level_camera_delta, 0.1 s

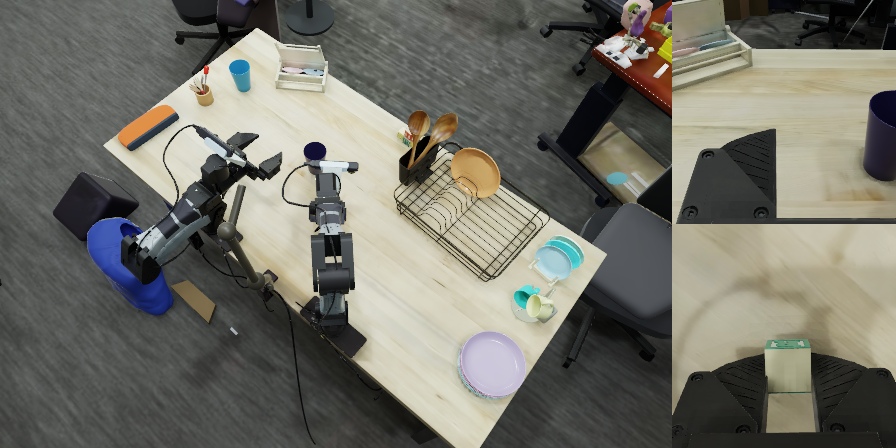R -26 1373 736, -2 92 40, 100 3 -3, 27. L -212 1249 917, 64 7 76, 76 0 -64, 93. Camera 1416, 0 89 46, 100 0 0

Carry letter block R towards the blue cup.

R505526502500502496473 L500500500
